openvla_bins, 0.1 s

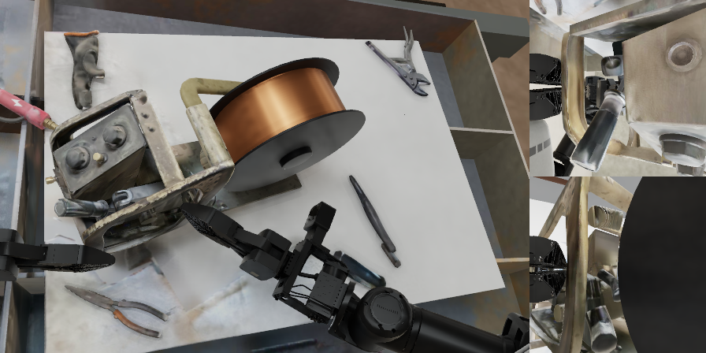R -117 50 701, -84 -53 -10, -32 34 88, 0. L -227 120 659, 95 10 30, 31 -38 -87, 0. Camera 850, 26 -38 -89

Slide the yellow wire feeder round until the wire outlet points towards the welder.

128 127 128 128 128 129 0 127 126 128 128 129 128 0
